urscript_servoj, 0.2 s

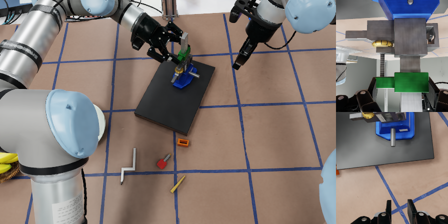R joints 86 -67 82 -96 -75 -65, 616 -216 182, -14 28 -95, 84 -47 -26, 26. L joints -95 -144 -46 -126 34 -39, 660 -43 182, -47 -80 -39, 86 -51 0, 66. Camera 171 -20 808, 41 4 -91, -2 -100 -5
servoj([1.4931, -1.1661, 1.4396, -1.6782, -1.3118, -1.1305]) # right
rq_move(181) # right
servoj([-1.6579, -2.5194, -0.8102, -2.1962, 0.5886, -0.6835]) # left
rq_move(64) # left

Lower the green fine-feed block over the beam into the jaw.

rq_move(182) # right
servoj([-1.6578, -2.5217, -0.8160, -2.1882, 0.5885, -0.6832]) # left
rq_move(180) # left
